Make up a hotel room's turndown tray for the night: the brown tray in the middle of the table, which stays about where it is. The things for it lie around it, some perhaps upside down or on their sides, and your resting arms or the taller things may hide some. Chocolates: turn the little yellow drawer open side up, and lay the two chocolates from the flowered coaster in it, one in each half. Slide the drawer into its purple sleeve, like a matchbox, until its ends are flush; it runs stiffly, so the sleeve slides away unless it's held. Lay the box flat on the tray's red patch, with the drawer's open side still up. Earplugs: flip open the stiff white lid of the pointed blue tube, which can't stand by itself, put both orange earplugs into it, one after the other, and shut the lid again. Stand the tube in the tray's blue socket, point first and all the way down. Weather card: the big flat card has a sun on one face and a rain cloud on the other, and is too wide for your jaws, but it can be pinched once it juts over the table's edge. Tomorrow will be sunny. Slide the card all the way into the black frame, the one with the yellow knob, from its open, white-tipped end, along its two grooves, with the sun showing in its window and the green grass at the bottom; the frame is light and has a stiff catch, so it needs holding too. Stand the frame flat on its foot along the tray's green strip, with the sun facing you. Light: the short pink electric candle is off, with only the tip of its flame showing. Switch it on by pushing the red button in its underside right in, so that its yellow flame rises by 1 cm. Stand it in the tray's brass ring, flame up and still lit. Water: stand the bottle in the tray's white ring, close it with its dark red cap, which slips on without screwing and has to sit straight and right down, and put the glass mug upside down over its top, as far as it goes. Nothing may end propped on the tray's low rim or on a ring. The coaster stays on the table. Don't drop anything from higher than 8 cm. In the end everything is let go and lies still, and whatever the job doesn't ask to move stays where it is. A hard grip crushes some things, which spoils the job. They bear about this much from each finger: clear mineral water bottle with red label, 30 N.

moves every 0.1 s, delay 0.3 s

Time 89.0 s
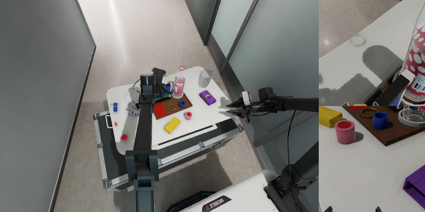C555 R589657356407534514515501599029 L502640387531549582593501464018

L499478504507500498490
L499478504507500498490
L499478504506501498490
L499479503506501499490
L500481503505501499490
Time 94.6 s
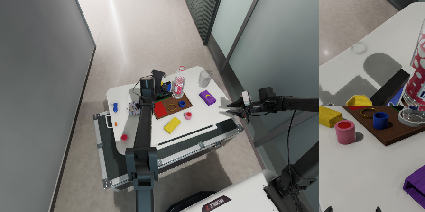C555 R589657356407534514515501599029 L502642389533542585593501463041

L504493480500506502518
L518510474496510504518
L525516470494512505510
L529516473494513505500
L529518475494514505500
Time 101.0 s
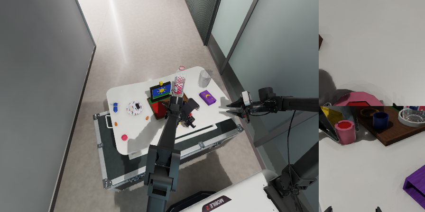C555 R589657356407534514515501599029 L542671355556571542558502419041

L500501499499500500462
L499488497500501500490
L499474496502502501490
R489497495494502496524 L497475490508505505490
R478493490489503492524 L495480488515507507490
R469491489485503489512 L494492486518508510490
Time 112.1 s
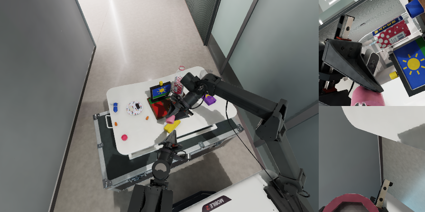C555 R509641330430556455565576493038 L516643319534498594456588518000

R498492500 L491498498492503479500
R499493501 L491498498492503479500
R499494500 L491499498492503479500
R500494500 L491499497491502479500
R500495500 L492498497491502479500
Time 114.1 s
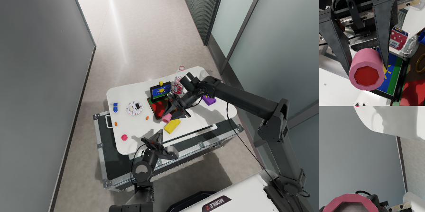C555 R506639331425550456563575479038 L502637317536495593542590489000

hold
L502501502
L503501505
L502501506
L503501507
L502501508
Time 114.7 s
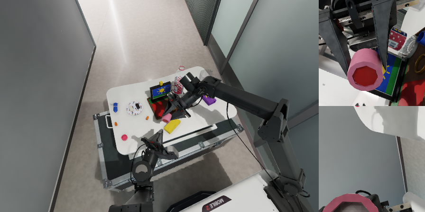C555 R506639331425550456563575479038 L502637317536495593542590488000

L501500507
L501501506
L502501507
L502501506
L502500507
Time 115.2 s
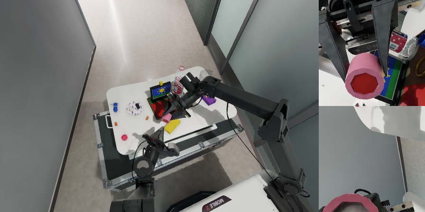C555 R506639331425550456563575479038 L503637320537495593542590488000

L502500508
L501501506
L501501506
L502501507
L501501506
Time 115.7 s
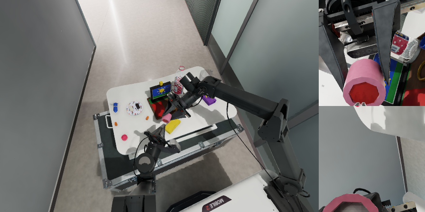C555 R506639331425550456563575479038 L504637323537495593542590488000

L501501506
L502500507
L502500505
L501501505
L501500507
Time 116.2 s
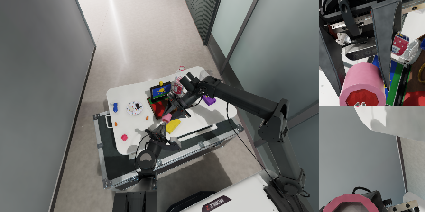C555 R506639331425550456563575479038 L505637326537495593542590488000

L501500506
L502501506
R499500498 L502500507
R499500497 L502500506
R499500497 L502500506
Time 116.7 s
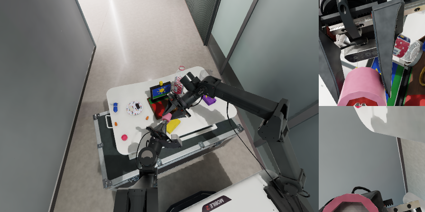C555 R506639332425550457562575478038 L506637328537496593542590488000

R499499497 L503500508
R499499497 L502500506
R499500498 L502500506
R499499497 L503499508
R499499496 L503499507
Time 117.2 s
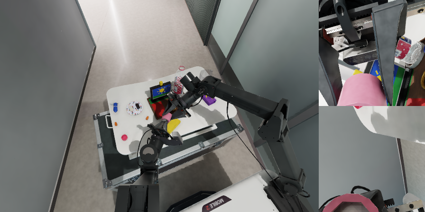C555 R506639332425550457563575479038 L507637331536496593542590488000

R498499494498498500490 L500500500500500500500
R498498492497497500490 L500500500
R498499492498497501490
R498500493498498501490 L501502501
R498500493498498501490
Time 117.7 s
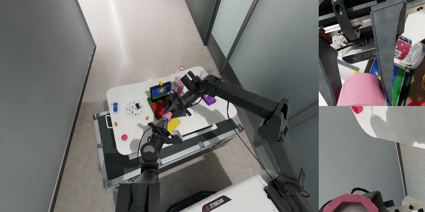C555 R506639333425552459563575479038 L507637332537495593542590488000

R498498493498498501490
R498498494498498501490
R498498494498498501490
R498497493498498501490 L497499491
R498497494498498501490 L492500482
R499498497 L490500477501499501500
R502500505 L491500476
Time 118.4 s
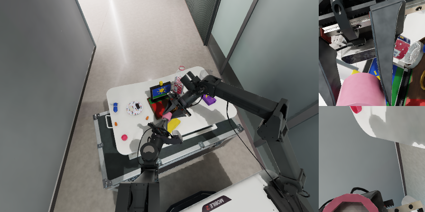C555 R506639333425552458563574479038 L507638332537496593542590487000

R505507518508503497490 L487504484495496498540
R506512523515504494490 L482505494491493495540
R507519525521504490490 L478508498487491492539
R507522525522503489490 L475514498484490490519
R507522525523503489490 L475514498483490490506
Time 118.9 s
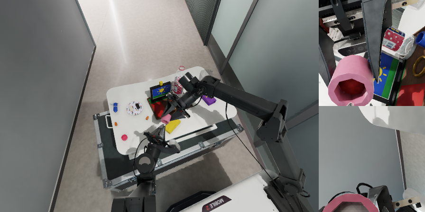C555 R505638330426551456563576482038 L503638323534499594544589485020

R508522526523503489490 L475515498483489490500
R509521527524504488490 L476514498483489490500
R509519529525504488490 L476514497483490490500
R509517529525504489490 L475513497483490490500
R509513529525503490490 L475513497483490490500
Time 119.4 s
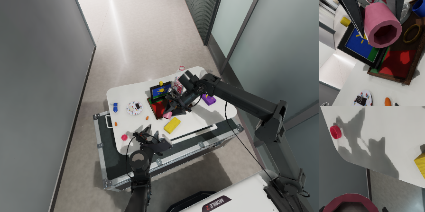C555 R508645339433571476572569503038 L492643322520518596559576473048

R509512530525504490490 L476513496484490490500
R509511531525504490490 L477514496484490490500
R509510531525504491490 L477513496483490490500
R509509531526504491490 L476512496483490490500
R509508532526504490490 L476514495483490490500
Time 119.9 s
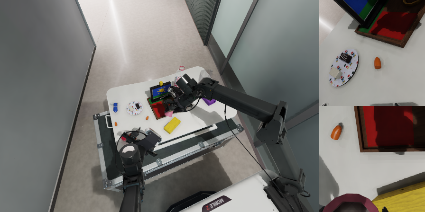C555 R510653348445584502582553522038 L480649320510540591575557466048

R509507532526504490490 L477516494483490490500
R510507531525504491490 L478515494483490490500
R511507532526505491490 L478514495483491489500
R510504532526505491490 L478514495483491489500
R509502531526505491490 L480514494484491490500
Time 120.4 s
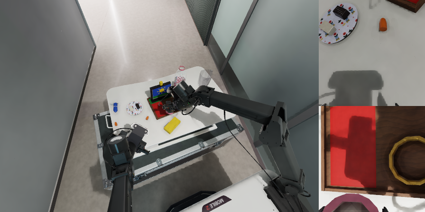C555 R513660357456585530588532536038 L469653319504561579588536467048

R508498524518504494490 L490509495489495493500
R509499521515504495490 L491508495491495494500
R509501521515505494490 L489507496491495494500
R510502520515505494490 L488507496491495494500
R508501516512505495490 L493505497493497495500
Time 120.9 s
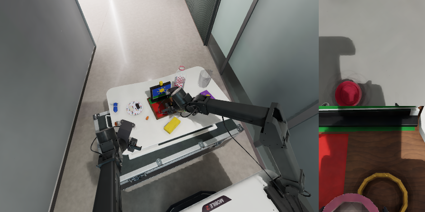C555 R514664365465577553590512542038 L460658318504577564595516474048

R508500512508505497490 L495504497494498496500
R508498510506505498490 L495504498494498496500
R508498509504505498490 L494504498494497496500
R508497510504505498490 L495504497495497496500
R508497509504504498490 L495504497495497497500
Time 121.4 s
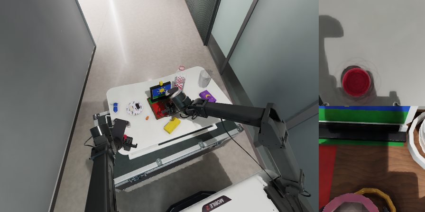C555 R515666369468571562590503543038 L455660317506583555598507480048

R506498507503503498490 L496503498496498497500
R504499505502502499490 L498502498497500499500
R502500503 L499501498
hold
hold
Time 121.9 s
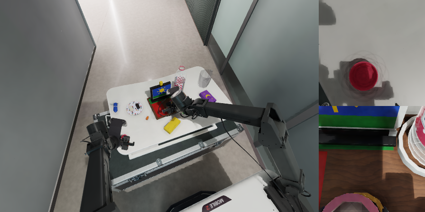C555 R517665371471570565592501540038 L452662316507587550599501484048

hold
hold
R501506501 L502510506
R501511502 L503517511
R501512501 L502515510
R501510500 L502511510
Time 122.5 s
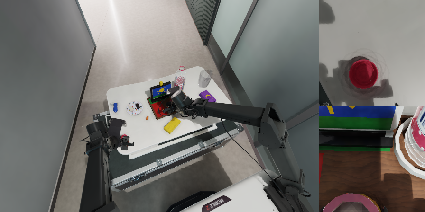C555 R517665371471570566592500540038 L452662316507587549599501484048

R500506499 L500510509
R500505499 L500511508
R500505499 L500507507
R500506499 L500505507
R501506499 L500503505
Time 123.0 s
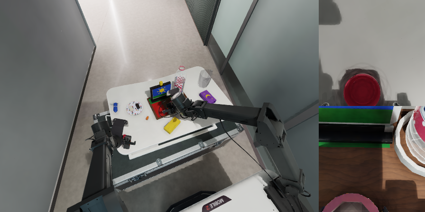C555 R517669372471569566592500539038 L453670320508587548599500483048

R501506498 L500504505
R501506497 L500505505
R501506497 L501506505
R501506498 L501503504
R501506498 L500501503
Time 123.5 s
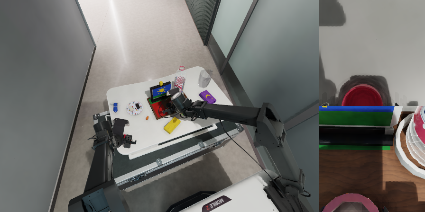C555 R517669372471568567592500539038 L453672322508587548599501483048

R501505497 L500500502
R501505498
R501505498
R501505498
R501504498
R501504498
R501504498
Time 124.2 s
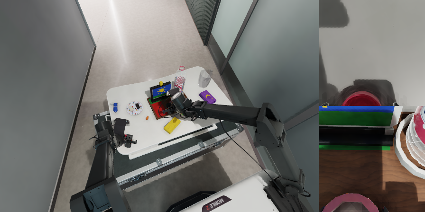C555 R517669372471568567592500539038 L453674323507587548599501484048

R501504498
R501496498 L500500500500500499460
R501489498 L500500500501500500460
R501489498 L500500500501500500465
R501490499 L500500500500500499470
R500490500 L500500499500500499470
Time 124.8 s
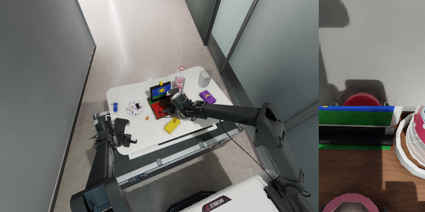C555 R517669372471569567592500540038 L453674323507587549599501484032

R499490500 L501500499500501499470
R499490500
R499490500
R499491501
R498491502 L501494500
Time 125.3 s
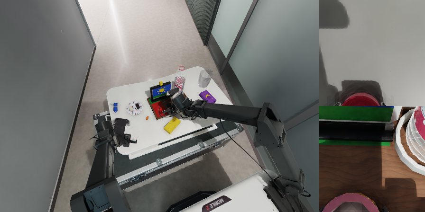C555 R518669371472571565592499540038 L453674323507587549599501484030

R497492503 L501489500
R497493502 L500486500
R498494502 L499488501
R499496502 L499491501
R500497502 L499491501
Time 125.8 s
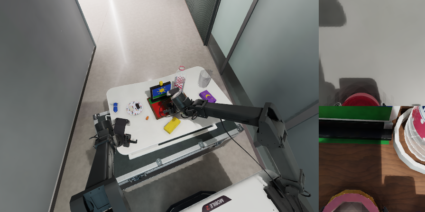C555 R518668371472571565592499540038 L454672323508587548599500483030

L499488501
L500487501
L500488501
L499491501
L499494501
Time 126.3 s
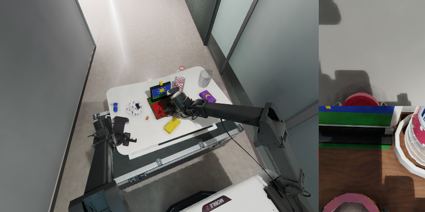C555 R518667371471570566592500540038 L454669323508587548599500483030

L500496501
L499496502
L499496502
L500496501
L500498501
hold
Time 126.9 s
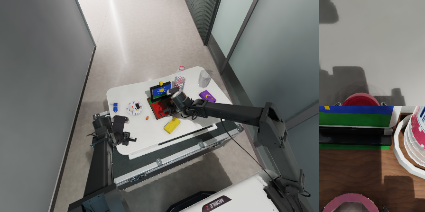C555 R518667371472570566592500540038 L454667323508587548599500483030

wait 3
R499504499
R498506498
R497509497
R497509497
R499513497
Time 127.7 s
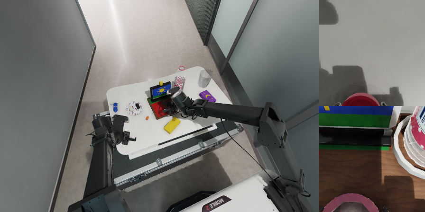C555 R518666372471569566592500540038 L453666323508587549599500483030

R500515498
R500515498
R500512498
R500510498
R501509498
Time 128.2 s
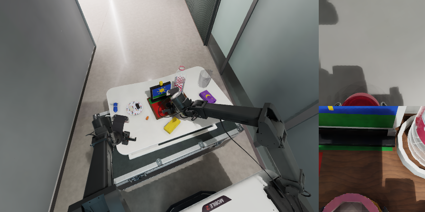C555 R517667371471569567592500540038 L453666323508587549599500483030

R500509498
R500509498
R501509498
R501507498
R500506498
R501506498
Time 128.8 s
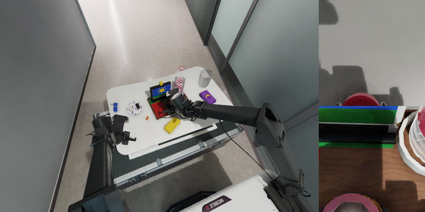C555 R517669371471569567592500540038 L453666323508587549599500483030

R501505498
R500505498
R501505498
R501500497
R502496496
R503496496
R503497496
R501498497
R500498499
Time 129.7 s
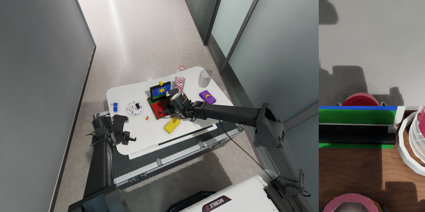C555 R517669371471569567592500539038 L453666323508587549599500483030

R500499499
R500500500
R500500499
hold
hold
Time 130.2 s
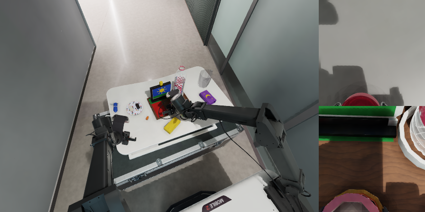C555 R517670371471570566592500540038 L453666323508587549599500483030

hold
hold
R500498500500500500516 L512496504503499495490
R500497500500500500516 L525492509507498490490
R500497499500500500514 L534488514510497486490
R499493501 L536483517512497485490
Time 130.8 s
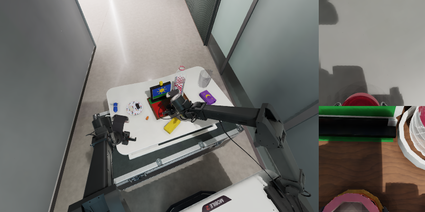C555 R517670371472569566592500539039 L454666323509587549599500483030

R498491502 L524487512509497489490
R502480493 L524487512509497489490
R506469484 L529486514510496487490
R505469487 L523487512509497489490
R509466498501502503493 L521486511508498490490
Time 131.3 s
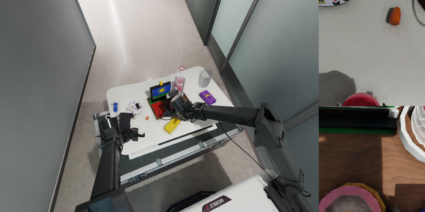C555 R518672369473571565592499540053 L467663328522577560597483486030

R518466505498504503493 L521487511508497490490
R522460506496505504495 L524486512509497489490
R521458511496505506500 L527485512510497488490
R520460513495504506500 L525484512510497488490
R519462514494503506500 L524484513510497488490
